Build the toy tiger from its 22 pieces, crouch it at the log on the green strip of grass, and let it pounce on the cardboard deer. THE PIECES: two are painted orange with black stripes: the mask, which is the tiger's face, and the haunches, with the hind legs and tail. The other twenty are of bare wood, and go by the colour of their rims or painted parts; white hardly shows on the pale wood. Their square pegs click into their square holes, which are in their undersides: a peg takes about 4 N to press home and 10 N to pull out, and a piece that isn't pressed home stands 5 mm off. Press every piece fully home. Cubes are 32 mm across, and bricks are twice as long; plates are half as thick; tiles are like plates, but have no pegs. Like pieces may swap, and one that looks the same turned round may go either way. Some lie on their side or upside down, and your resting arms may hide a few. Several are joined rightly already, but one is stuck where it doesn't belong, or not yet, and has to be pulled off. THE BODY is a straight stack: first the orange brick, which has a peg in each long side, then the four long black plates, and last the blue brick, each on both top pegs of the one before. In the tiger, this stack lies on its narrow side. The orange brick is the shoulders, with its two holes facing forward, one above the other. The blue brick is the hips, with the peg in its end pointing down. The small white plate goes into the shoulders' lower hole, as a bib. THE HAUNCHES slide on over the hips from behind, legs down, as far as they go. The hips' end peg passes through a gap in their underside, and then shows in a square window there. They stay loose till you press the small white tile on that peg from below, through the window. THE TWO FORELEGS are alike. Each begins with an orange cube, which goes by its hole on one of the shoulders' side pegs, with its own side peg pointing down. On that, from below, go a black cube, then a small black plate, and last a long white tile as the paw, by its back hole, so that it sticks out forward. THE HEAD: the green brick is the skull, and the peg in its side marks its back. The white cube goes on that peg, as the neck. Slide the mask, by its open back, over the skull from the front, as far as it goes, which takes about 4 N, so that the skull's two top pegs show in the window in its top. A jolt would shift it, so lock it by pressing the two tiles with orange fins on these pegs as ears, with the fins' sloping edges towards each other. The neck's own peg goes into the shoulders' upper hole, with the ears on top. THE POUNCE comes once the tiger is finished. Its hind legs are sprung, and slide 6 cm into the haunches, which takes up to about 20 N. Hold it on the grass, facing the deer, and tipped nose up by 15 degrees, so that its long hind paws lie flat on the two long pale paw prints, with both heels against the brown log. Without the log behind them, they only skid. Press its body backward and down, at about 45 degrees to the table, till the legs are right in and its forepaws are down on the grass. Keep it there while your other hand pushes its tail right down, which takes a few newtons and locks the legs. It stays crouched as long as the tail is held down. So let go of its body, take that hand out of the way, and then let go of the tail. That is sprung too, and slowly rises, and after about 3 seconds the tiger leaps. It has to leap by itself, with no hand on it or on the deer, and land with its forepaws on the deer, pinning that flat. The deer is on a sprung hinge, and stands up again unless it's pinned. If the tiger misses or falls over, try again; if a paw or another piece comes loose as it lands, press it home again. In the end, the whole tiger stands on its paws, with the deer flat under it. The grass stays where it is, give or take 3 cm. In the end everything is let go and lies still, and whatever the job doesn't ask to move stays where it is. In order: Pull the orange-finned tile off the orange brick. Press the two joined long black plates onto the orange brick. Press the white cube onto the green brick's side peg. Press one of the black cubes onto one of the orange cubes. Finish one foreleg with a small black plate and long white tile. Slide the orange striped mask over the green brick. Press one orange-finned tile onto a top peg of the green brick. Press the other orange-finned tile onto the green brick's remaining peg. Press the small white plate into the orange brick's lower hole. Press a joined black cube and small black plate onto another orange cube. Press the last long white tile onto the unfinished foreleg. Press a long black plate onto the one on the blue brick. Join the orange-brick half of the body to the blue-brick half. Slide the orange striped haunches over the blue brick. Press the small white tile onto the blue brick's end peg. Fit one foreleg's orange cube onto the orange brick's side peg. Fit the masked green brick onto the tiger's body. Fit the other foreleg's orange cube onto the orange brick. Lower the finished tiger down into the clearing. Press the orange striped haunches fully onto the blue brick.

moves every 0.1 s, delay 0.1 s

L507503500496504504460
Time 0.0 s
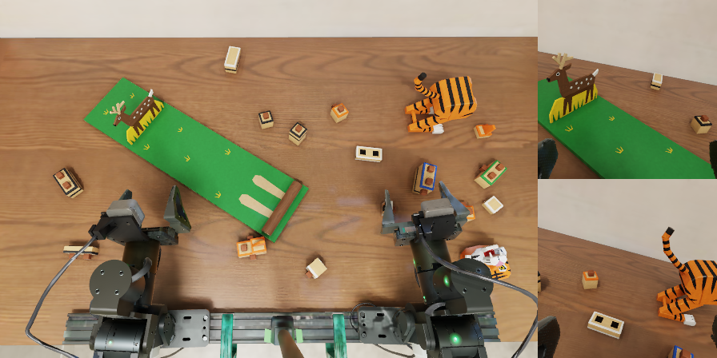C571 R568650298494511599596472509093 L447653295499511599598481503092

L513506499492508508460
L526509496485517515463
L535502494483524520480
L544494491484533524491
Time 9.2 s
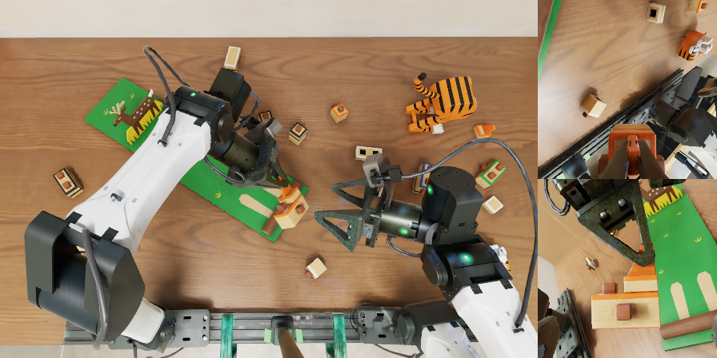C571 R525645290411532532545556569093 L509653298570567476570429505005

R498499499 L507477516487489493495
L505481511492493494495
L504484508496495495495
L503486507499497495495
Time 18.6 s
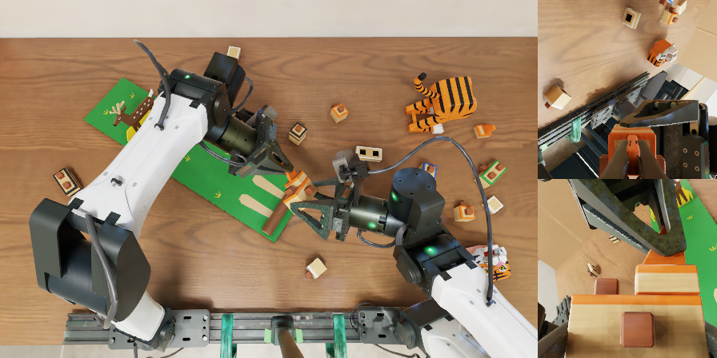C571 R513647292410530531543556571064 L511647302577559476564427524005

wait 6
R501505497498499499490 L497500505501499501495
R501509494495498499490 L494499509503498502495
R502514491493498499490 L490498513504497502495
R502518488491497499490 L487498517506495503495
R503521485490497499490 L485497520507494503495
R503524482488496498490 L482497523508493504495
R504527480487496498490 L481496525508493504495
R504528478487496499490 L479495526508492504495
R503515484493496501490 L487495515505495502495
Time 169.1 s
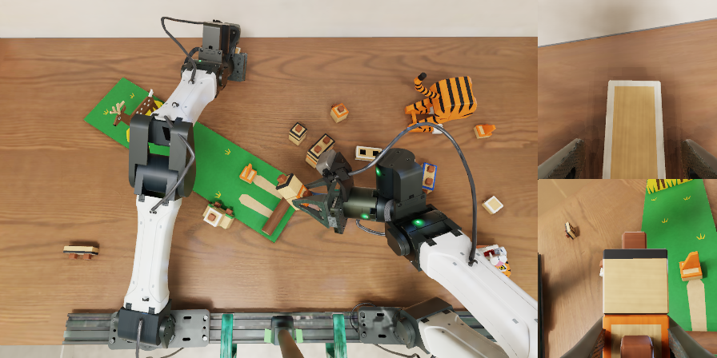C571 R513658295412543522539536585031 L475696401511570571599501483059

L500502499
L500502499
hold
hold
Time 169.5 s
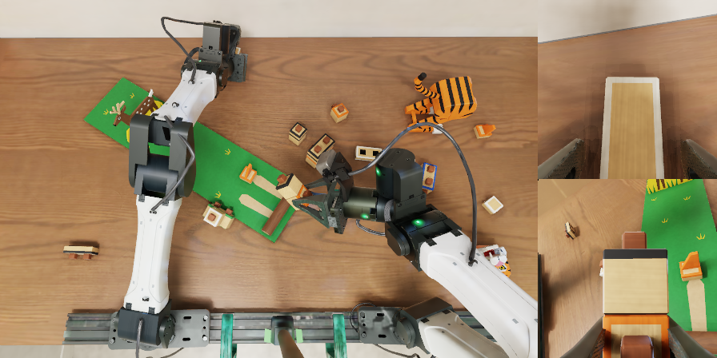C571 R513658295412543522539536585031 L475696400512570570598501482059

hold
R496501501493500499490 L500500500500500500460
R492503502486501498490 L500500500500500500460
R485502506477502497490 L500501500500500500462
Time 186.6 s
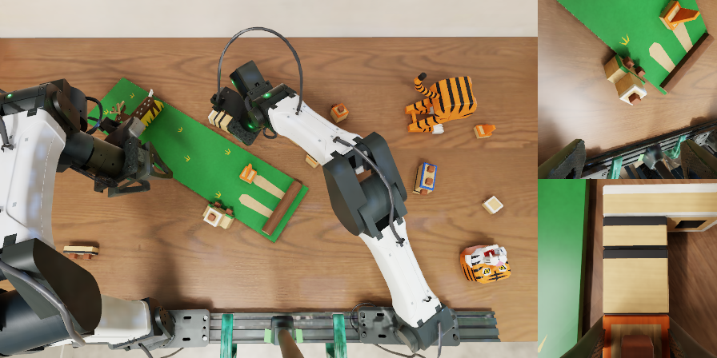C571 R479696351460589523548500588031 L449656299551586498584451522058

R502503500
R502503500
R502503500
R502503500
R502502500
R502503500
R502503500
R502503500
R502502500
R502503500
R502503499499501499529 L507505498501506504500
R502502500499501499529 L514510496501512508500
R501502500500501500523 L526518491503523516500
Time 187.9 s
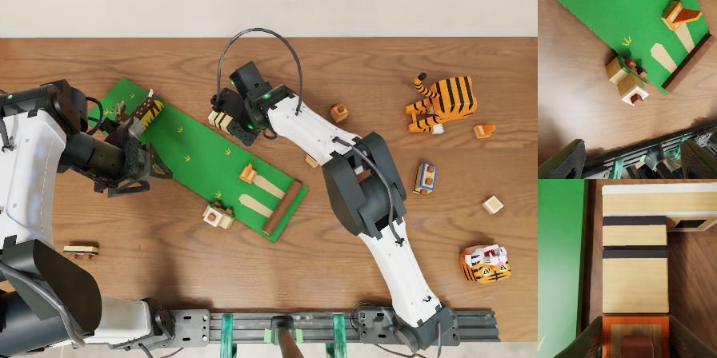C571 R479697351460589523548499588047 L449657299549587497585452520058

R501502499 L536524488504531522500
R505492496 L537525486506535526500
R509479494 L533525486508535528500
R524461496499503501500 L527522488510531527500
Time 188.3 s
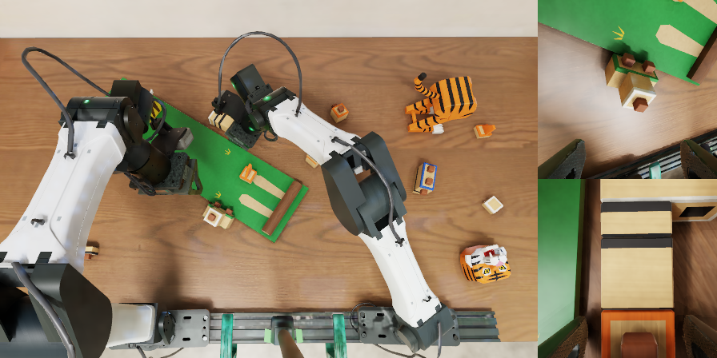C571 R480698350461589522549499587059 L462664296528595491594470485058

R539447497498507502500 L522519489512527525500
R556441503497513505500 L513521493510519519500
R567438512498519507500 L507524496508513515500
R577444511496524508534 L501523498504506510500
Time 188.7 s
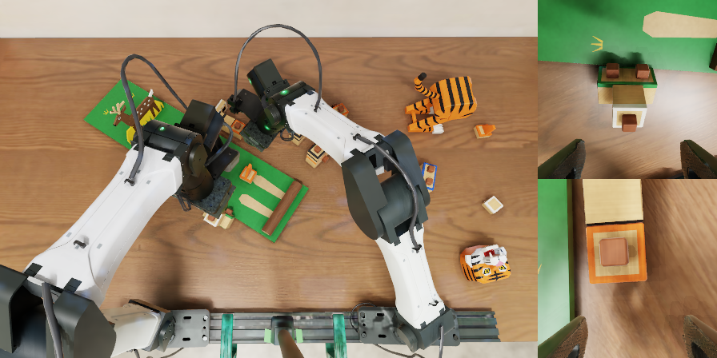C571 R497690348466592520557504582059 L472672293505600499588495453058

R579452506494526508534 L499520497501502507500
R576458496493527508515 L499513498500500504500
R574460490493528508500 L501508498499500503500
R572460483493528509500 L502505499
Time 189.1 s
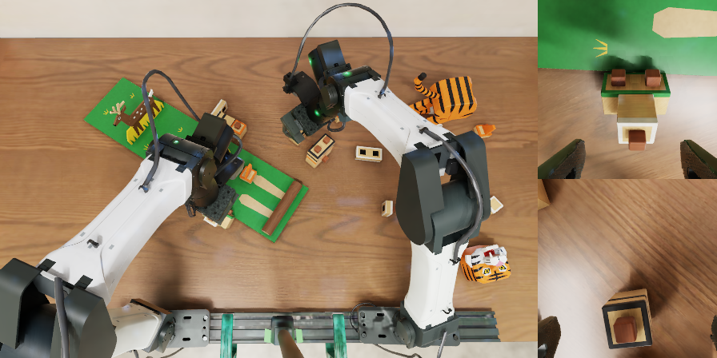C571 R522683349469593520576511564092 L471676293501600501587499451058

R572460480493529509500 L502504499
R570463473494531510500 L503504499
R568466469494532510500 L503504499
R565469461493533510500 L503504499
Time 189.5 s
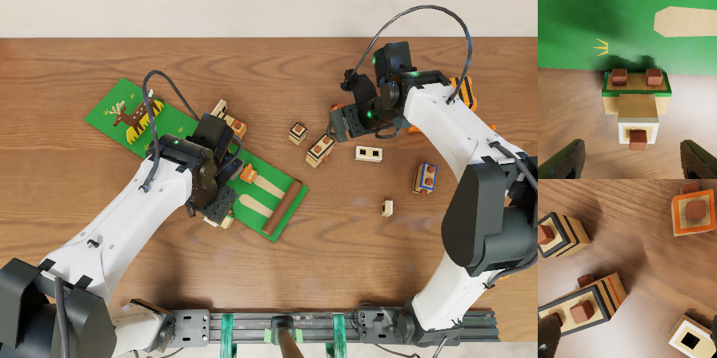C571 R551676339471594519592522532092 L471676293501600501587500451058

R563472459493534510500 L503504499
R562476456493536511500 L503504499
R562480456493539512500 L502504499
R561483454492542513500 L501504500
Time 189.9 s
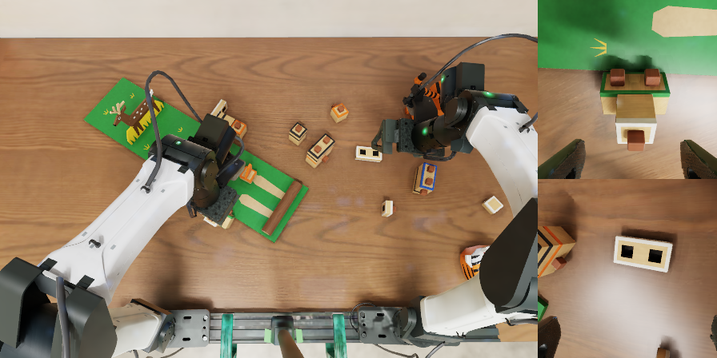C571 R572673326472594519596529497092 L471676293500600501587500450058

R559485453492545513500 L500502500
R554486450492547514500
R550486447492549515500
R542486444492550516500
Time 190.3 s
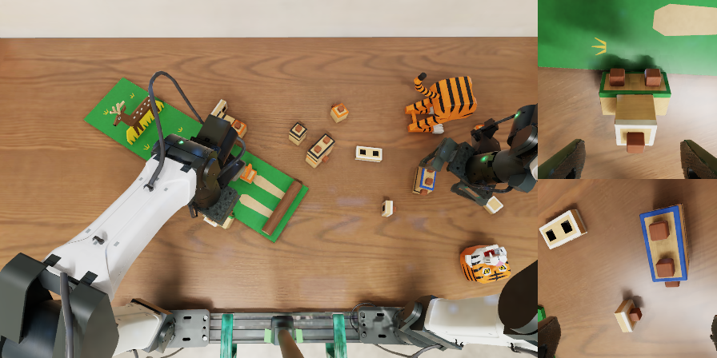C571 R593672307470593520578536449092 L471677293499600500587501451058

R537487443493551516500
R527488444495551517500
R521489445495551517500
R516491452496551518500
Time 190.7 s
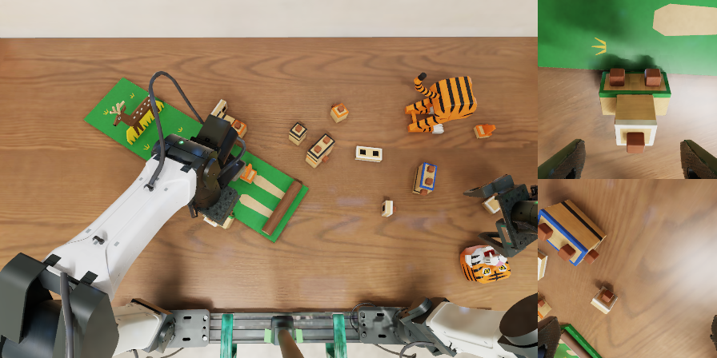C571 R608671283467591527525536410092 L471677293499600500587501451058

R515494458497551518500
R517499465498551518500
R519502469498552519500
R520506473499552520500
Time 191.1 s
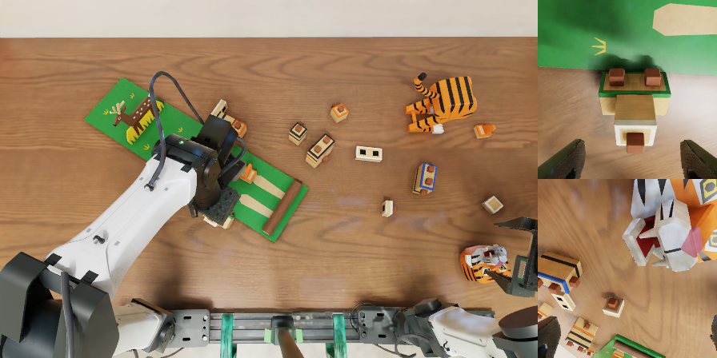C571 R613673270468587538475531408092 L471677293499600500587501451058

R521510473499552522500
R519512474500550523500
R517511475501548522500
R514510478502543520500
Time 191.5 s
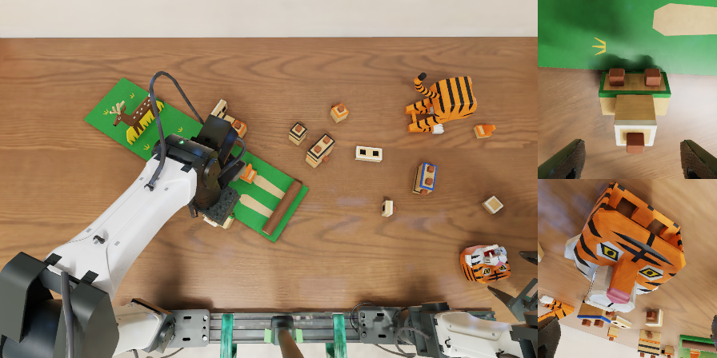C571 R619678259474582550427517434092 L471677293499600500587501451058

R511509481503539519500
R507512493503530515500
R503515503503522510500
R499513510503514507500
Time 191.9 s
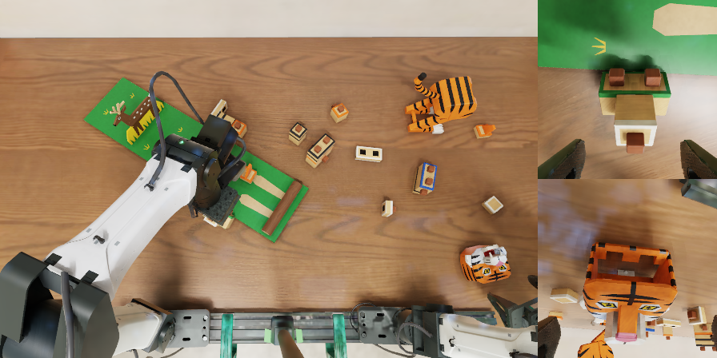C571 R622684253482579559406504466092 L471677293499600500587501451058

R496509511503509506500
R498503508502506504500
R498499507502504503500
R500497505502504502500
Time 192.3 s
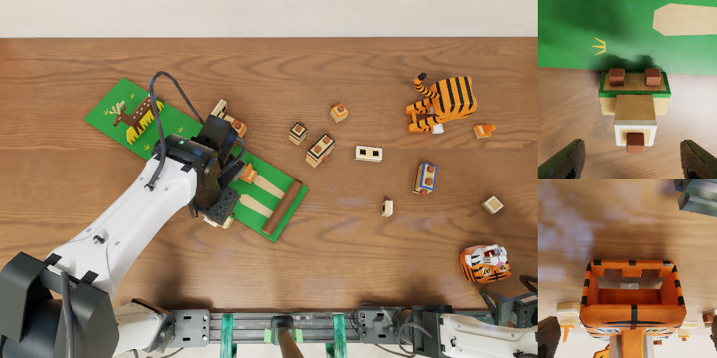C571 R621687255482578560404500471092 L471677293499600500587501451058

R500496504502503501500
R500496503502502501500
R501496503
R501496503
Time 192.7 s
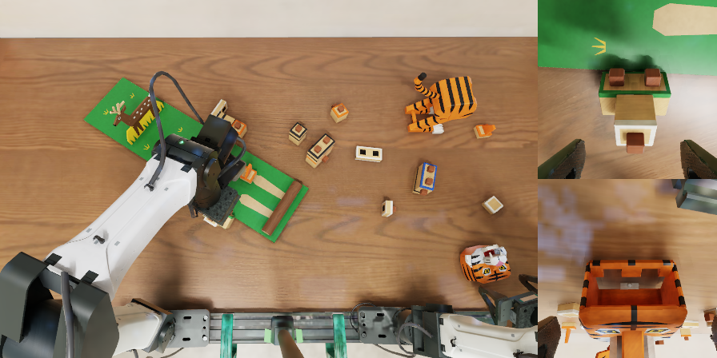C571 R621687255482578560404499473092 L471677293499600500587501451058

R501496503
R501496503
R501496503
R502496503
R502496503
R502496503
R502497503
R502497502
R501497502
R501497502
R501497502
R501497502
R501497502
R502497502
R502497501
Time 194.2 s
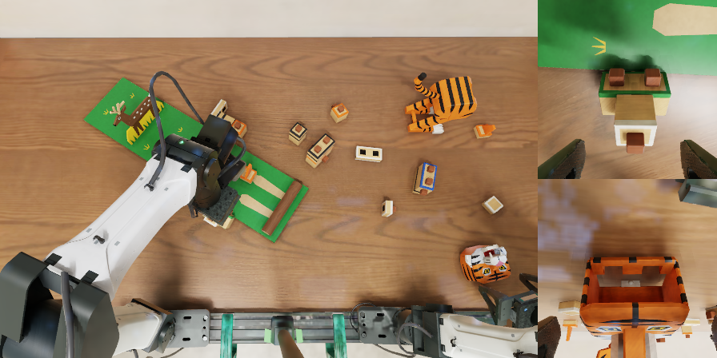C571 R621687256483577562404499474092 L471677293499600500587501451058

R502498501
R502498500
R501498500
R501498500 L492495501500496500500
R501498500 L484489502500492500500
R501498500 L470479502501486500500
R501498500 L456470502502480499500
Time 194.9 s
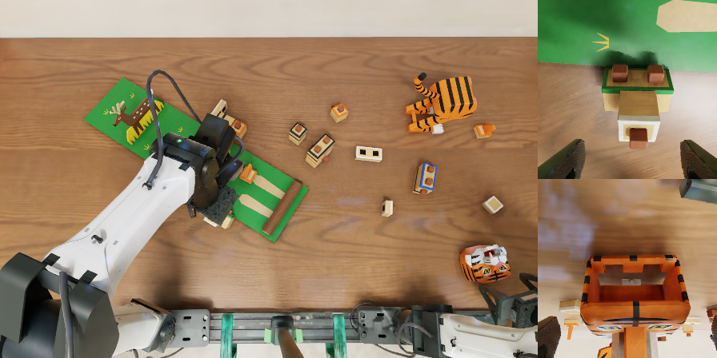C571 R621687256483577562403499474092 L469676292499600498589500454058

R502498500 L451463499504477499500
R502498500 L451461496506477499500
R501498500 L457465492505479499500
R502498500 L461469489504480500500
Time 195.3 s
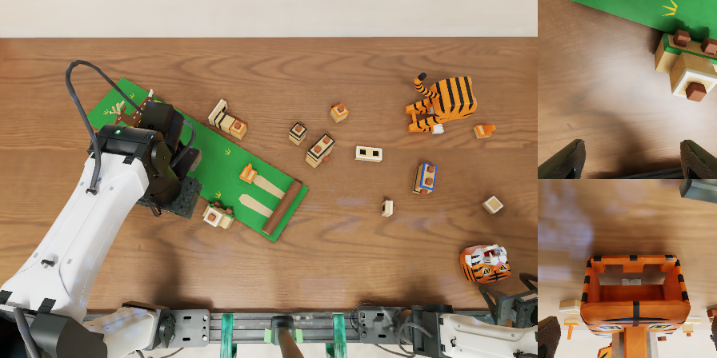C571 R621687256483577562403499474092 L452665290499600498598501480058

R502499500 L469474488504483500500
R501499500 L474478488504485500500
R501499500 L480482489503488500500
R501498500 L484485491503490500500
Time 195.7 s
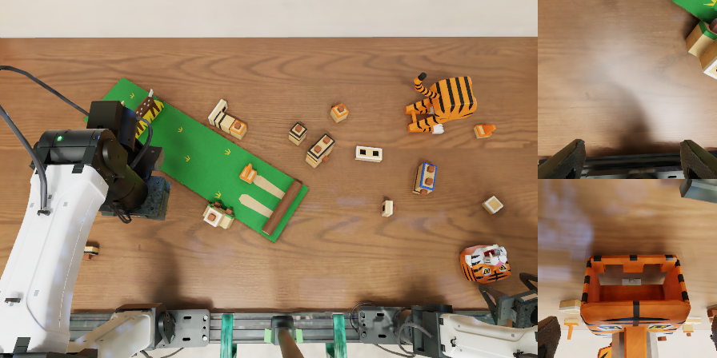C571 R621687256483577562403499474092 L443658286499600499600501496058

R501498500 L490490495503494500500
R501499500 L493492497503496500500
R501499500 L496494498502497500500
R501499500 L496494498502498500500
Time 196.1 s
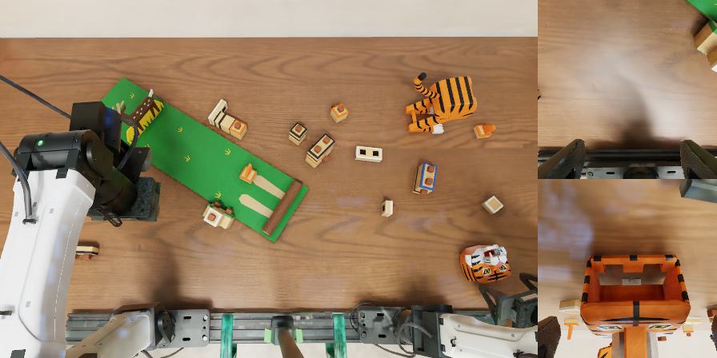C571 R621687256483577562403499474092 L441657285499600499600501499058

R501498500 L496495498502498500500
R501498500 L496495498502498500500
R501499500 L496495498502498500500
R501499500 L497495498502498500500
R501498500 L497495498502498500500
R501499500 L497495498502498500500
R501499500 L497495498502498500500
R501498500 L497495498502498500500
R501499500 L497495499
R501499500 L498497499
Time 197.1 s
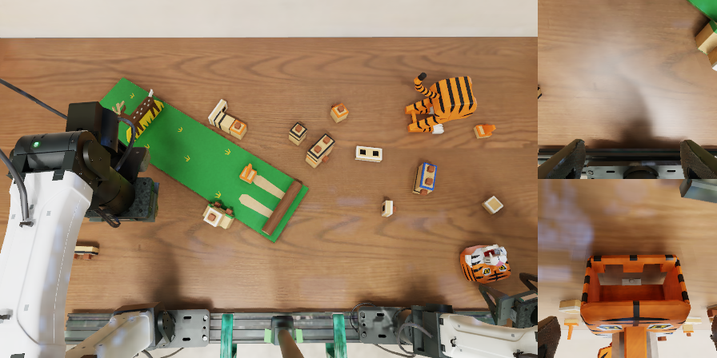C571 R621687256483577562403499474092 L441656284499600500600501501058

R501499500
hold
R501498500
R501499500
R501499500
R501499500
R501498500
R501499500
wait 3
L508505502503504500500
L517510504506509500500
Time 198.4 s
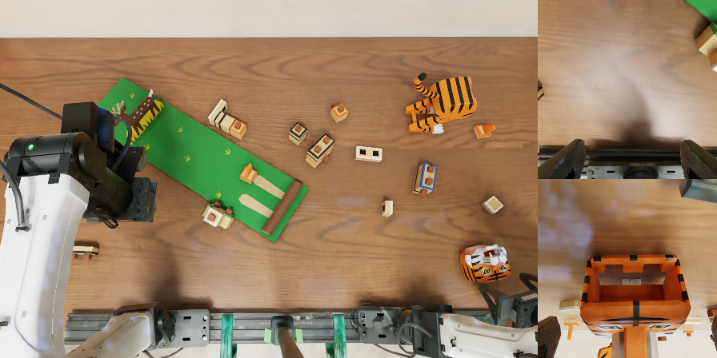C571 R621687256483577562403499474092 L440655285499600501600501501058

L532520503510517499500
L545529500511524498500
L551532495511528497500
L553532491511529496500
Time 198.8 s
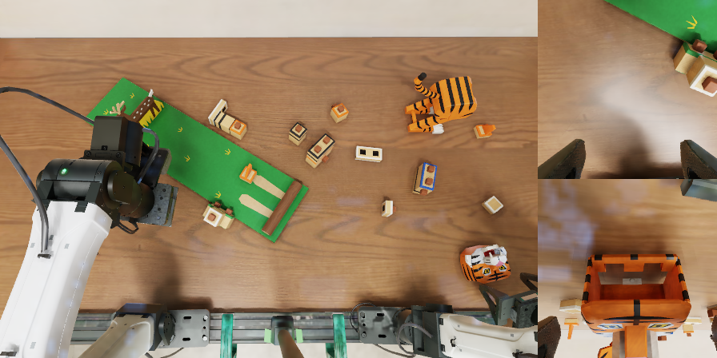C571 R621687256483577562403500474092 L450660288501598518599502484058

L548531487509527496500
L542531485507524496500
L529531489503517497500
L519532493500511499500
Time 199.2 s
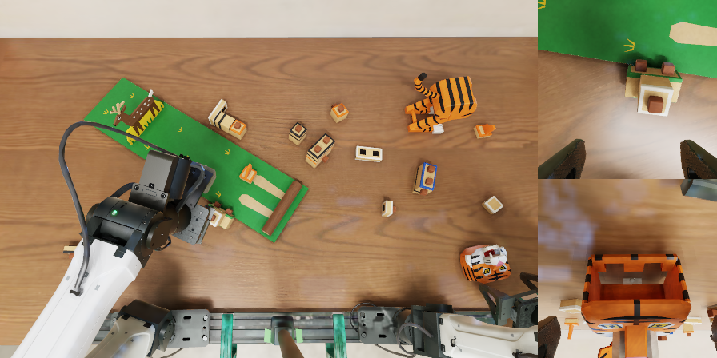C571 R621687256483577562403500474092 L464668287511594531591503459058

L511529495498507500500
L508527494496505501500
L505522493495504501500
L504517492495504501500
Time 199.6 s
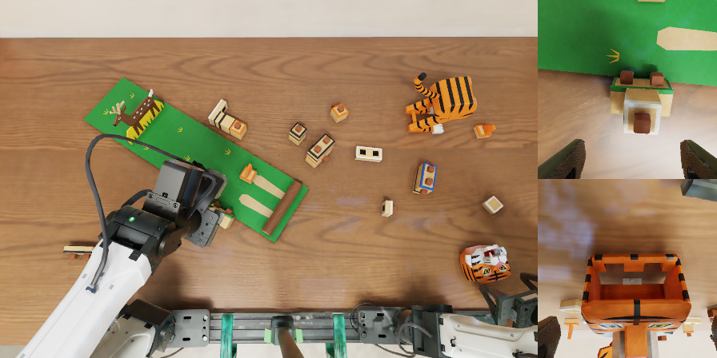C571 R621687256483577562403500474092 L467673288514593533589503455058

L504513493496504501500
L504512493497504501500
L504512493497504501500
L504512492496504501500
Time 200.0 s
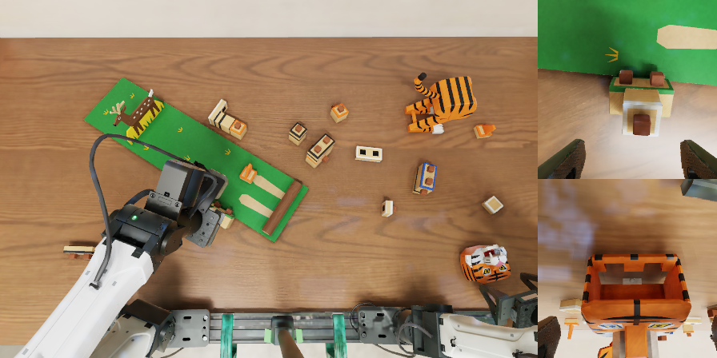C571 R621687256483577562403500474092 L468674288514593533589503455058

L503512492496504501500
L504512492496504501500
L504512493497504501500
L504512492496504501500
L503512492496503501500
L503512492496503501500
L503512492496504501500
L503512492496504501500
L503512492496503501500
L503512492496503501500
L503512492496504501500
L503512492496503501500
L503512492496503501500
L503512492496504501500
L503512492496504501500
L503512492496504501500
L503512492496503501500
L503512492496504501500
L503509494497503500500
L504507495498503500500
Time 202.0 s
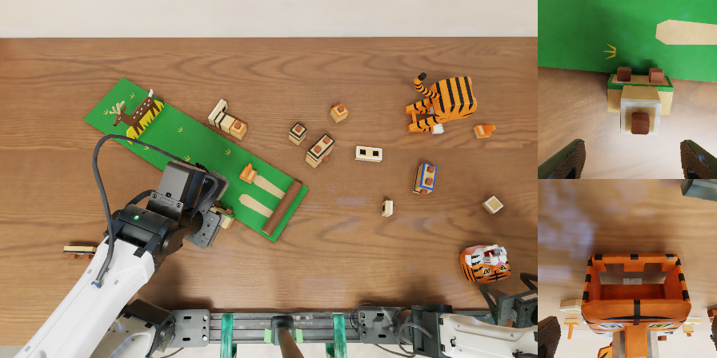C571 R621687256483577562403500474092 L468675288513594532589503454058

L503508495498503500500
R500504503500501499500 L505517498498503500500
R499508506 L507526501497503499500
R494514510499502500500 L508533501496503500500
R489518513499502502500 L508535499495503500500
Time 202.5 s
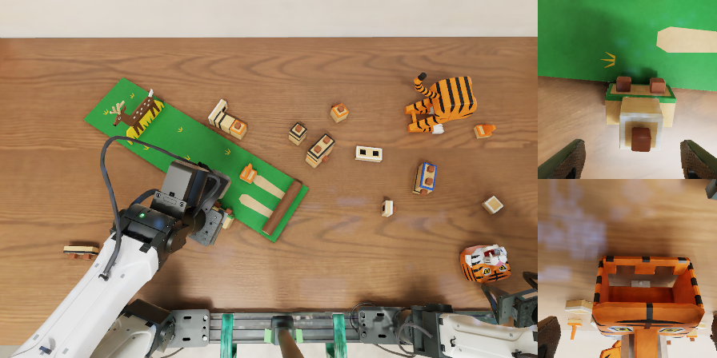C571 R623688257486578561404503474092 L469679290514593533589503454058

R487518513500502503500 L506530497496503500500
R488517512500502504500 L505526495496503500500
R489515509500502505500 L504517494497503500500
R489513507500502506500 L503512493497502500500
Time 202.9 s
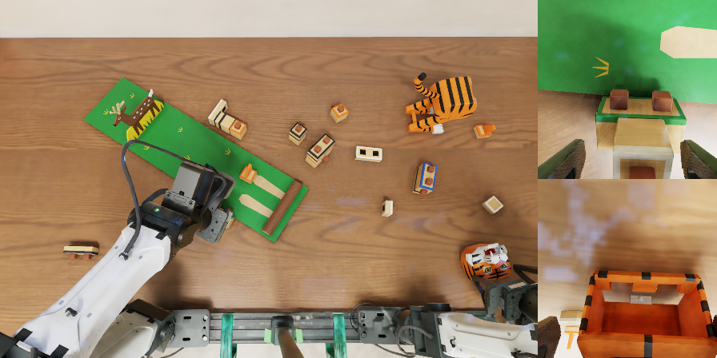C571 R622693261489578561404506474092 L470687292515594531588502453058

R489511504500502506500 L503508493497502500500
R489510502500501506500 L503507494498502500500
R489509501500501506500 L504507494498502500500
R489509500500501506500 L503507494498503500500
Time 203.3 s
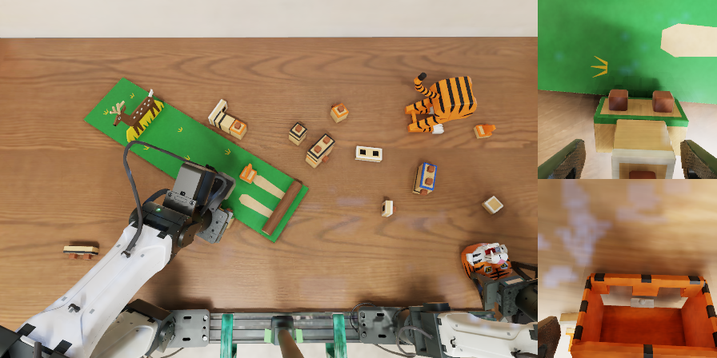C571 R622694263489578561403506475092 L470687292515594531588502453058

R489509500500500506500 L503507494498502500500
R489508500500500506500 L503507494498502500500
R490508500500500505500 L503507494497502500500
R490508500500500505500 L503507494497502500500
R490508500500500505500 L503507494498502500500
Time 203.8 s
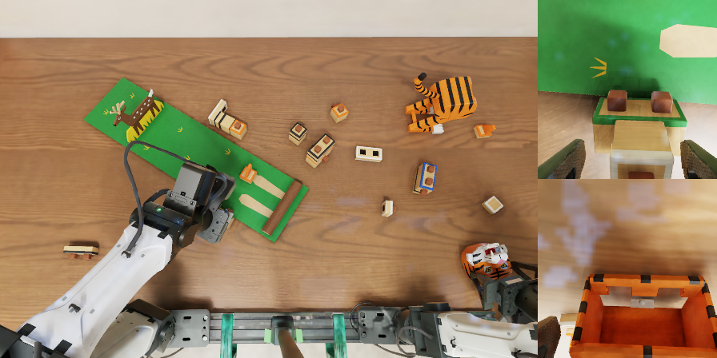C571 R622694263489578561403505476092 L470687292515594531588502453058

R490508500500500505500 L503506494
R490508500500500505500 L503506494498502500500
R491507500500500504500 L503506494498502500500
R492506500500500504500 L503506494
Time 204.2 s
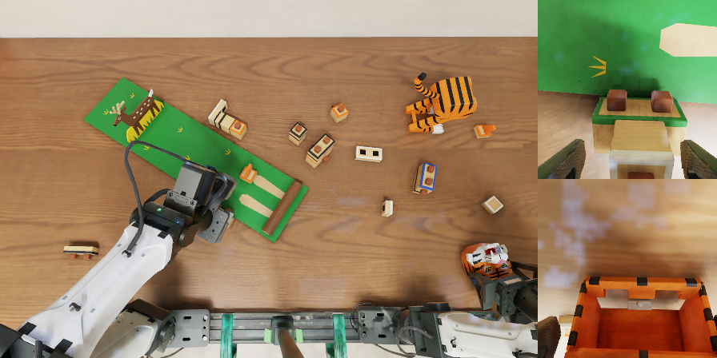C571 R622694263489578561403505476092 L470687291515594531588502453058

R491505500500500504500 L503506494
R492504500500500504500 L503506494
R492503500500500504500 L502506495
R492503500500500504500 L501504497
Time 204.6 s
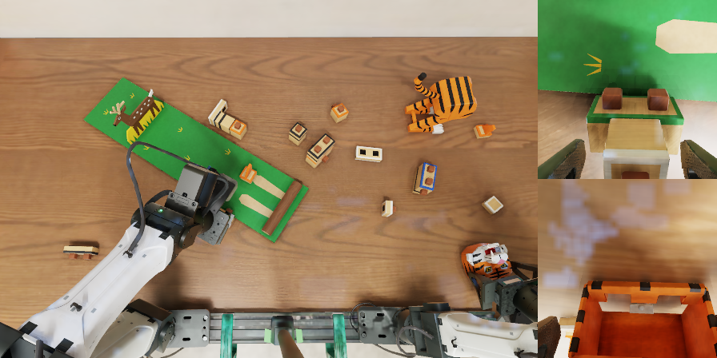C571 R622695263489578561403505476092 L471688291515594530588502452058

R492503500500500504500 L500502498
R492503500500500504500
R492503500500500504500
R493503500500501504500
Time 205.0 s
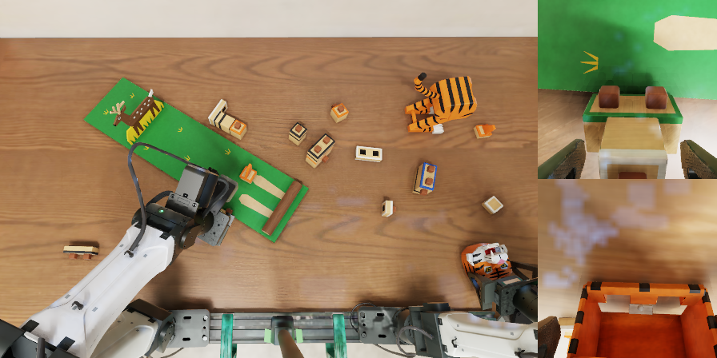C571 R622695263488578561403505475092 L471689290515594529588501452058

R493502500500501504500
R493502500500501504500
R494502500500501504460 L500501499500500500460
R493502500500501504460 L500501500500500500460
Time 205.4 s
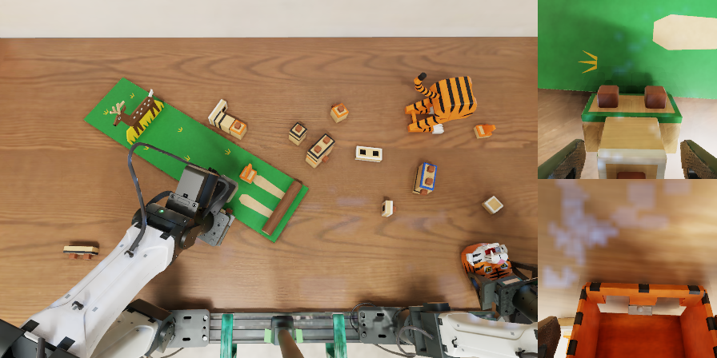C571 R622695263488578561403505475078 L471689290515594529587501452038

R494502500500501504460 L500501500500500500462
R494502499500501504460 L500500500500500500469
R494502500500501504460 L500500500500500500469
R494502500500501504490 L501500501500500500469
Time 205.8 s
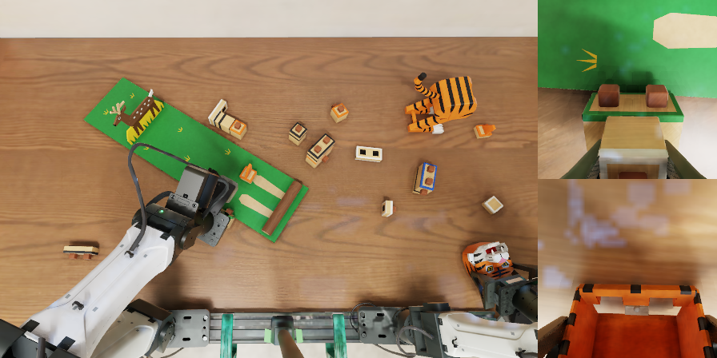C571 R622695263488578561403505474078 L471689290515595529587501452031

R494502500500502504490 L501500500
R494502500500501504490
R494491499500501504490 L500490501
R494480499500501504490 L501479501
R496469509502495496490 L512460505500510496490
R502461519505489487490 L525443514502519491490
R513464533511479471490 L542434524506533483490
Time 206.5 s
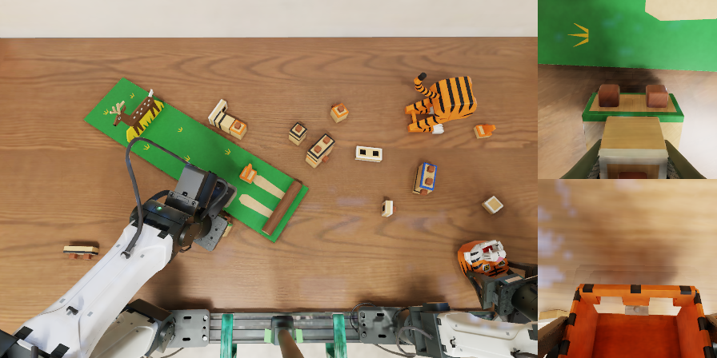C571 R617691264482577561404500471078 L470685286515597520585498448031

R514468541515471464490 L552436524506542478490
R510471546518466460490 L554440519507548475490
R500472547519464461490 L553441516509550471490
R491471547521464462490 L551434516514549467490
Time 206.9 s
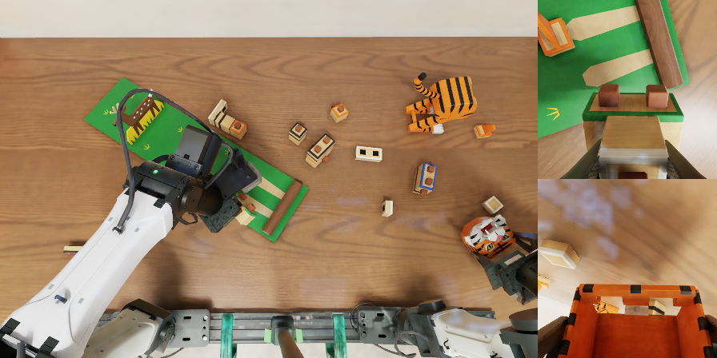C571 R619684277487573567422533448078 L485668292539592510557484419031

R486469547522463462490 L550430516518548464490
R481467545523463462490 L545428516521543463490
R477465544524463462490 L540428515523539462490
R471463540525464463490 L532432514523533464490
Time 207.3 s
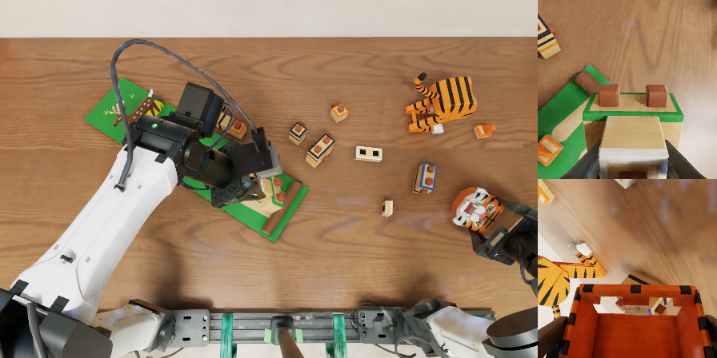C571 R613677294483562577470571436078 L500649297569572493505486401031

R466462538527464463490 L526436513522528465490
R461461533528464464490 L520444512521521469490
R457460530529464464490 L516449512519517472490
R453459525531465465490 L511457509515512477490
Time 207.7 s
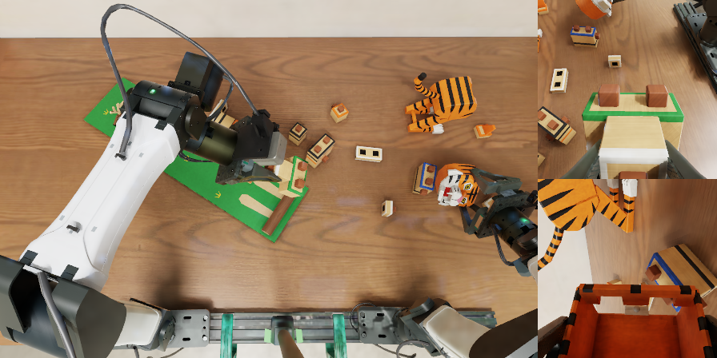C571 R603670306472550582513586451078 L507637300583554485480502402031

R451459521533465465490 L508463509513509480490
R447459515534466467490 L504472507509505486490
R445460510535466468490 L501478506506502490490
R442460503537467470490 L500482506504501493490
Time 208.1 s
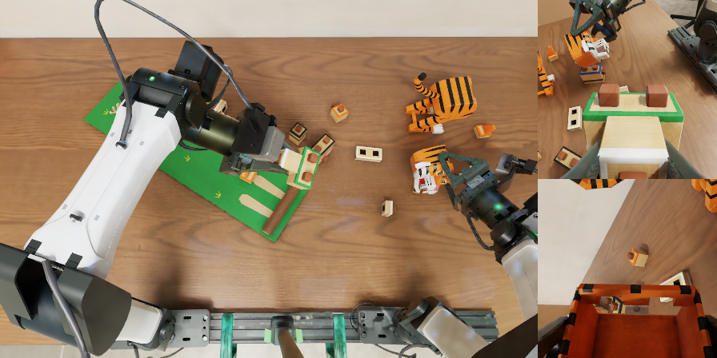C571 R586660314455535582552585492078 L510631301588543481472515405031

R442461498539467470490 L499484506503500495490
R441462491540468472490 L499485506503499495490
R441463486541468474490 L499486506503499496490
R441465479543469476490 L498486505502499496490
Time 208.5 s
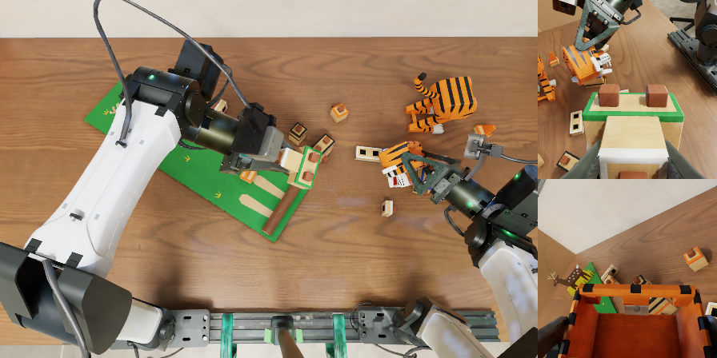C571 R566649314434521572566562542078 L510630301588542481471516406031

R443467474544470477490 L498486505502499496490
R448470469542472481490 L499486505502499496490
R453472468542474483490 L499486506502499496490
R459476468538477486490 L498486506502499496490
